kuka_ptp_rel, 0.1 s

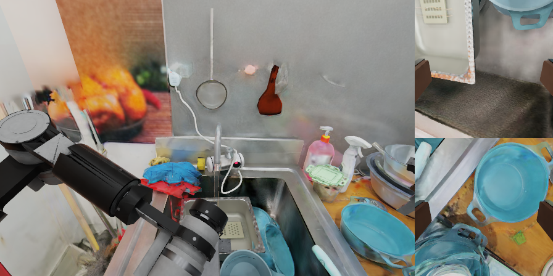R joints -6 45 59 -123 96 135 32, 445 -450 483, 32 -2 -95, 59 -78 22, 74. L joints -21 109 8 -101 -87 83 -30, 438 0 297, 39 1 -92, -92 -1 -39, 74. Torso joints 476. Base. Head 0 28. Camera 123 2 797, 89 -1 -46, 0 -100 1

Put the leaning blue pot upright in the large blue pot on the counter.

SET_base({forward 4.5, left 0.3, turn_left 0.12})
